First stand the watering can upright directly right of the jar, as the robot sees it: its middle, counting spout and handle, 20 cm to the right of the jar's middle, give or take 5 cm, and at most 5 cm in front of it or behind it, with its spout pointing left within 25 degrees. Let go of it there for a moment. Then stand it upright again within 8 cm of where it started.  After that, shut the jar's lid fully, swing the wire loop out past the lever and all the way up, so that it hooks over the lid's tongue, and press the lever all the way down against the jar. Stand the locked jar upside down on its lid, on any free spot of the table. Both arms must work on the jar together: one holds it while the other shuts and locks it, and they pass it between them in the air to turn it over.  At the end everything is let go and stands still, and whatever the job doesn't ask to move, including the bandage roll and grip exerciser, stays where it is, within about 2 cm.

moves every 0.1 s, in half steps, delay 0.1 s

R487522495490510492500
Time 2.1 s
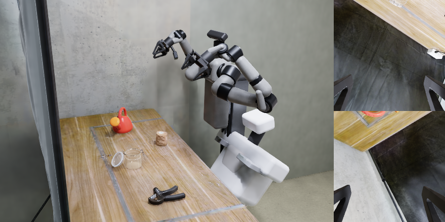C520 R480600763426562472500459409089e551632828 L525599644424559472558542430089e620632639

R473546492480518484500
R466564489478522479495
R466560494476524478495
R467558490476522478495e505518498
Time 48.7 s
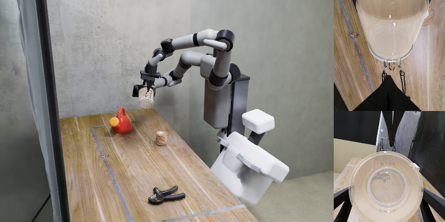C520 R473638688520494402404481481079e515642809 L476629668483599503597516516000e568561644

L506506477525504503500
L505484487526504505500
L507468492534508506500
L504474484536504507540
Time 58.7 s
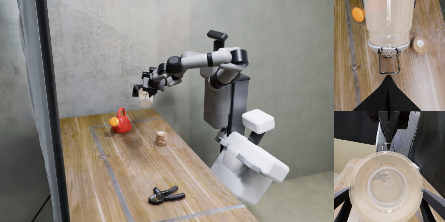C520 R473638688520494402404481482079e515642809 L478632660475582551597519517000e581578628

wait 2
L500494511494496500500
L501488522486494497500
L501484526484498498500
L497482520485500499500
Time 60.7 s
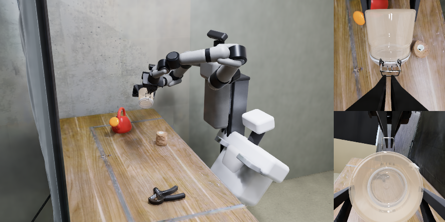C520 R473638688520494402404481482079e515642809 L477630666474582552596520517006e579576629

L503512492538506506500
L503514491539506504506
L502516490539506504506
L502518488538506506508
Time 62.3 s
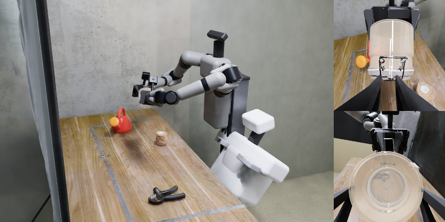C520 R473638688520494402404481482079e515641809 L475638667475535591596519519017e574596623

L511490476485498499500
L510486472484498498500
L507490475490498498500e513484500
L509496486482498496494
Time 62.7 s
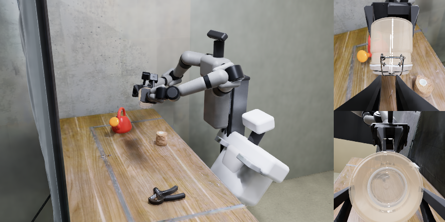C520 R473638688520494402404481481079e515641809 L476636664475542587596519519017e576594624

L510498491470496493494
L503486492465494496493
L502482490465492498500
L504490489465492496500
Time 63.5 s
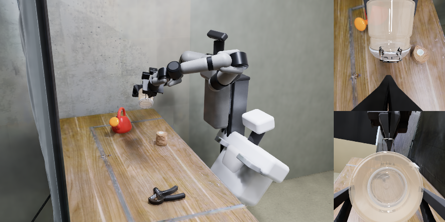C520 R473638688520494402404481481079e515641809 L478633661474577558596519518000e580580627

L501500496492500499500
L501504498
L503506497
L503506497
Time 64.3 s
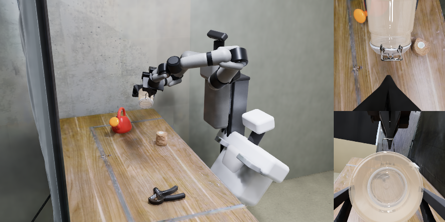C520 R473638688520494402404481481079e515641809 L478632660474581552596520518000e580576629

hold
L501496509492498499500
L503490520484496498500
L499482525477496498500
L493476525477498500500
L494482521481498499500
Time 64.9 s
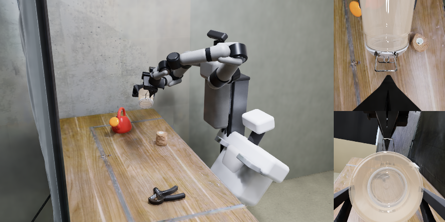C520 R473638688520494402404481481079e515641809 L479632663475587543596519518000e579572631

L499492515490500498500
L498492512492498499500
L496492516490498498500
L495490519485500499500
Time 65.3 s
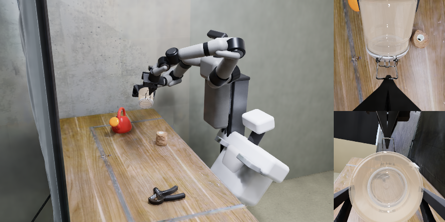C520 R473638688520494402404481481079e515641809 L478631665476590535597519518000e578566635

L495492519485498499500
L496494516487498500500
L498494512494500500500e495494507
L500494506e501502498
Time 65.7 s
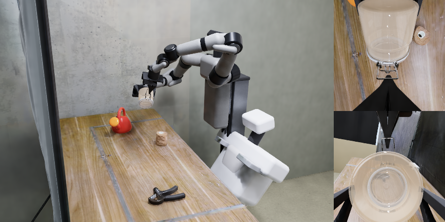C520 R473638688520494402404481481079e515641809 L478630668477593527597519518000e575562639

L498494506
hold
hold
L501496503
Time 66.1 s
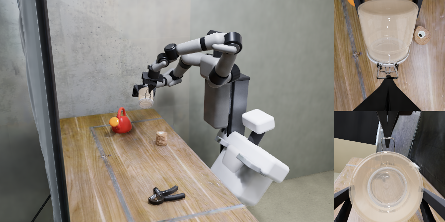C520 R473638688520494402404481481079e515641809 L478630668477594526597519517000e575562640

hold
L497500514494500500500
L493504525487498500500
L492510527490498498500
L493516519
L493514512
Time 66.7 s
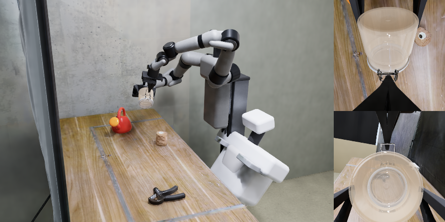C520 R473638688520494402404481481079e515641809 L477631673477595522597519517000e572559643

L496516511
L499492502
L505474493e514504492
L501480498499500502540e511504493
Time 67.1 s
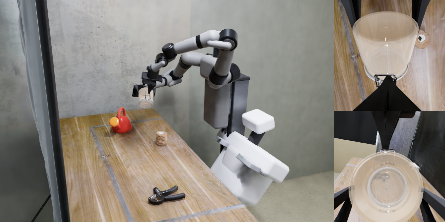C520 R473638688520494402404481481079e515641809 L477632675479595522597518518000e571559644

L493486508500500504540
L496498511499500502540
L495500509499500502540
L496500505499500502540
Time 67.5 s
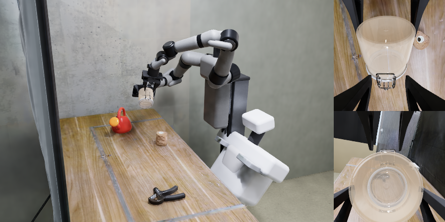C520 R473638688520494402404481481079e515641809 L477630676477595522597519517049e571559643

L497498501499500502533
L497498501500500500517
L498500499498500499506
hold
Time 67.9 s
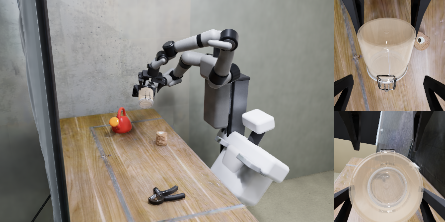C520 R473638688520494402404481481079e515641809 L477630676477595522597519517088e571559644

hold
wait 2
L492520505
L488538510
L491548512
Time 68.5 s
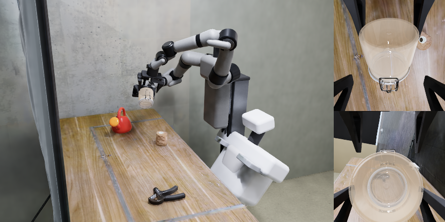C520 R473638688520494402404481481079e515641809 L475632677477595521596520517088e570559644

L495532507
L495522507501500496500
L493520508e484518490
L495524507e485522488
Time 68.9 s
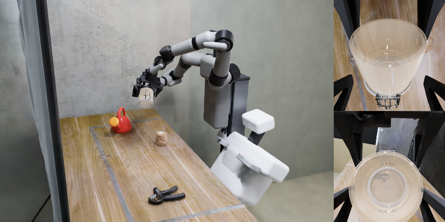C520 R473638688520494402404481481079e515641809 L474637679478595521597518517088e566560645

L497524503
L494518498
L494514500
L496514500
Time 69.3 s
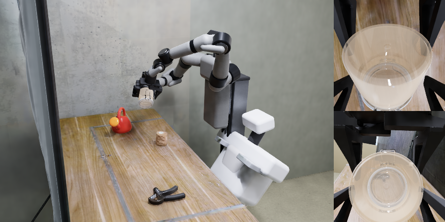C520 R473638688520494402404481481079e515641809 L473641680479595522597518517088e563563643

L497516503e491520490
L497512501e494520487
L498508499501498498460
L498500495500498500460
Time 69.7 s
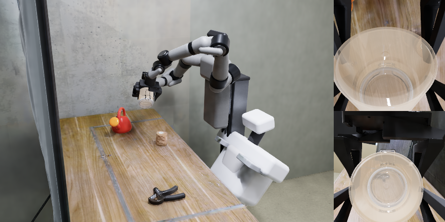C520 R473638688520494402404481481079e515641809 L473644681479595521597517517084e562565643

L499498497500500500460
L499498497500500500460
L499498497500500500460
hold
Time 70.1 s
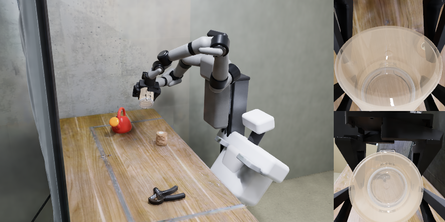C520 R473638688520494402404481481079e515642809 L473644681479595521597517517079e561565642

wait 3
R500500500500502500514
R500500500500502500512
R500500500500500500511
hold
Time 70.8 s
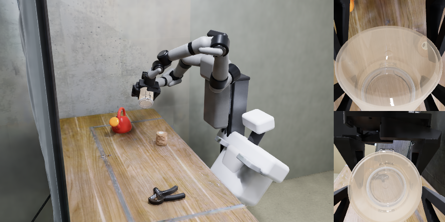C520 R472638688519493402403481482087e515642809 L472643680479595521597517517079e562565642

hold
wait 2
R495500524 L509504471504496501490
R491502548 L517508442506494502490
R487506557 L519510432508492503490
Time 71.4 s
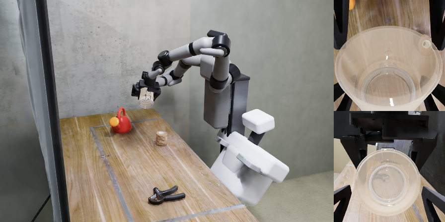C520 R472638690520493402404480482088e516640811 L473644676478595522597517519079e564567640

R492510561 L517516453514490509490
R491510569 L521528461521486512490
R493508553 L517526472517488511490e546562455
R498510523 L518530475519484511490e551576455
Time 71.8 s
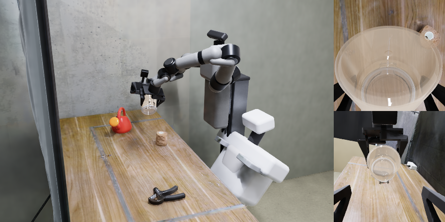C520 R469638703520494402404480482088e519634817 L477649666472591529594520529079e574576631

R500504506 L522536470522480515490
L525544462526476516490
L527550461527476514490
L524542464527476514490
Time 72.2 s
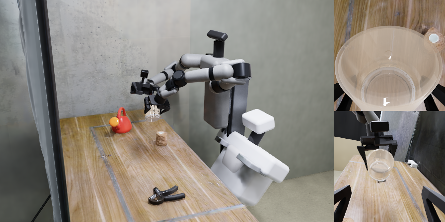C520 R469639705520494402404481482088e519632819 L482656659459583538587522545079e586595623

L523542461529474515490
L525544462528476517490
L528548464529476515490
L528548465529476515490
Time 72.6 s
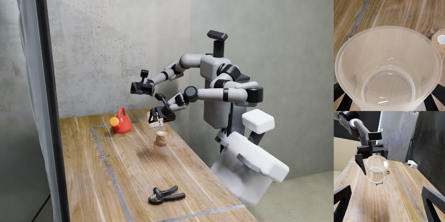C520 R469639705520494402404481482088e519632819 L487665651444570544575521563079e602619624

L526542465527478514490e560570539
L524540458524476515490e553556541
L525544456524474515490
L527548461527476514490
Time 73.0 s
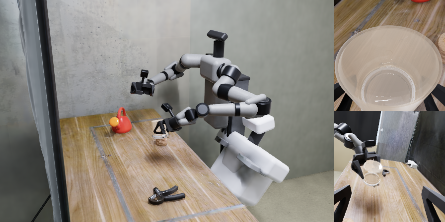C520 R469639705520494402404481482088e519632819 L492674644430556545562515577079e614635631

Re496488500 L528550459527476514490
Re496488500 L525552462525478513490e528552545
L521552465523480513490e521550542
R496500500 L514538473517484511490
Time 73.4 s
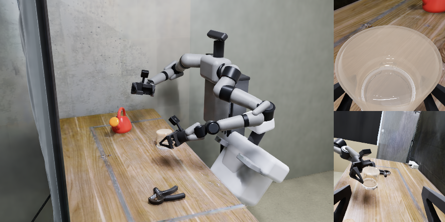C520 R470639705521493402404481481088e519631819 L498686637419541543548503588079e621644639

L501522481505492508490
L496524492
L497526497e492520510
L496518492499498502490e495522513
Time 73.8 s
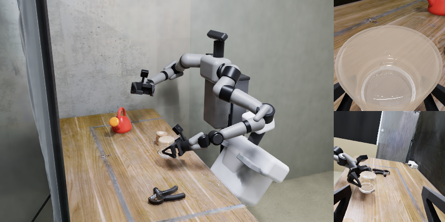C520 R470639705520494402404481481088e519631819 L499693634416536541543500590079e621648642

L495510496
L498510495
L497508497
L496506499
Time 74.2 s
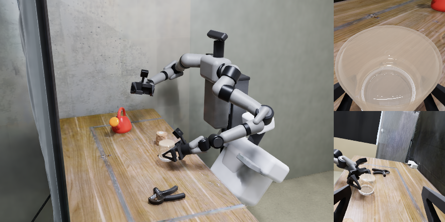C520 R469639705520494402404481481088e519631819 L499697633415535540542499591079e621651644

L496510499499500504490e495514509
Re496488500 L497510497e496514511
Re496488500 L496502499
L494494498
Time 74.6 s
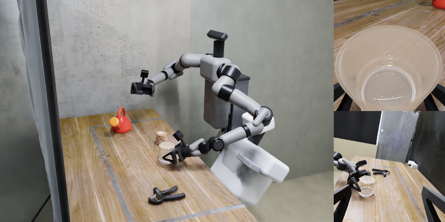C520 R470639705520494402404481481088e519630819 L500700633415535539542499591079e620653645

L494492498
L496494500
L497496501
L497496501
hold
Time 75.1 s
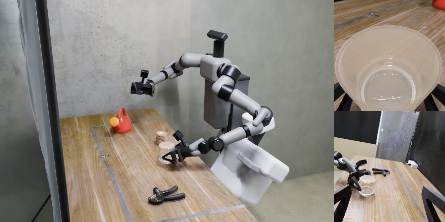C520 R470639705520494402404481481088e518630819 L499699633415534539542500591079e620653645

hold
L500504500
L500510500
L501512498
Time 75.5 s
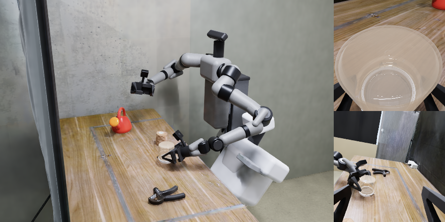C520 R470639705520494402404481481088e518629819 L499700633415534540542500591079e619653645

L501512498
L499510497
L500510500
L500510500
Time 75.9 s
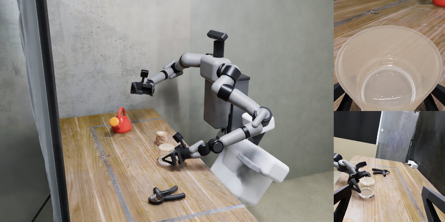C520 R470639705520494402404481481088e518629819 L499702633415534540542500591079e619654645

L499512497
L499510497
L500500500
L500500500
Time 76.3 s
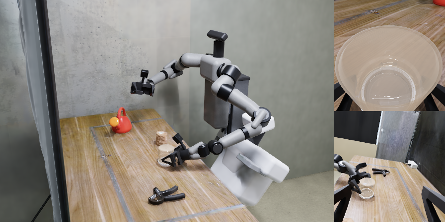C520 R470639705520494402404481481088e518629819 L498703633415533540543501590079e618654645

hold
hold
L503502499500500500514
L501502498500500500511
L501502498500500500511
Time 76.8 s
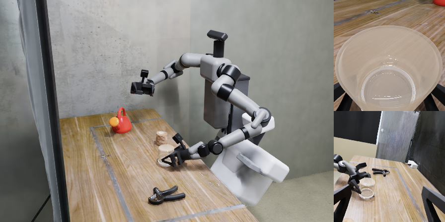C520 R470639705520494402404481481088e518629819 L498703633415534540543501590083e618654645

hold
hold
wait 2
L526488488
L549476477
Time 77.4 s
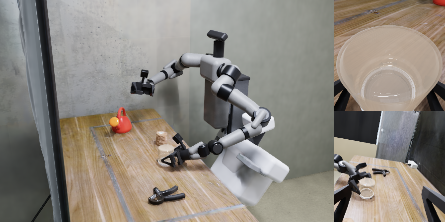C520 R470639705520494402404481481088e518629819 L499703632415534540543501590088e619654645

L560476475
L544492495
L546462491e535510545
L554424481e542514560
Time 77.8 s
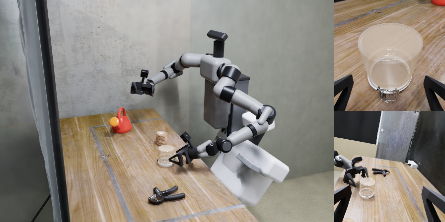C520 R470639705520494402404481481088e518629819 L509698627415535540543502590088e625653649

L537444482
L516496502
L507512511
L500502504
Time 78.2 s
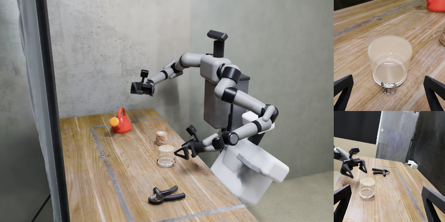C520 R470639705520494402404481481088e518629819 L514689624415534539543503590088e629654655

hold
hold
hold
hold
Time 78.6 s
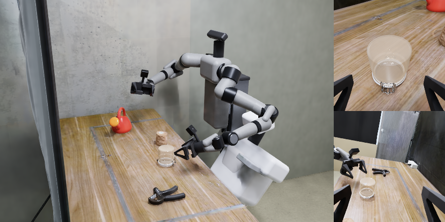C520 R470639705520494402404481481088e518629819 L514689625415534540543502590088e630654655

hold
hold
hold
hold
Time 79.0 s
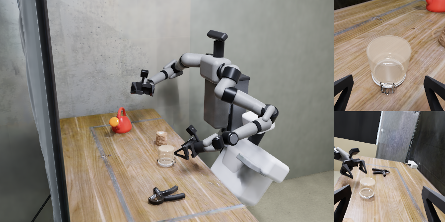C520 R470639705520494402404481481088e518629819 L514689625415534540543502590088e630654655

hold
hold
hold
hold
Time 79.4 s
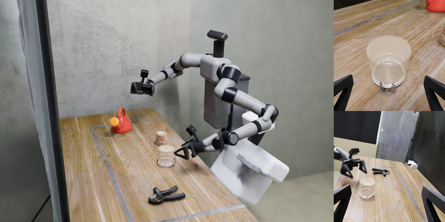C520 R470639705520494402404481481088e518629819 L514689625415534540543502590088e630654655

hold
hold
hold
hold
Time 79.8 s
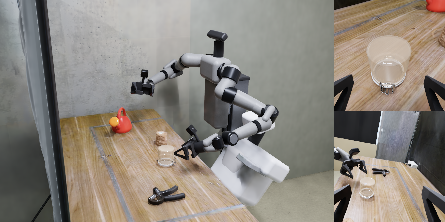C520 R470639705520494402404481481088e518629819 L514689625415534540543502590088e630654655

done
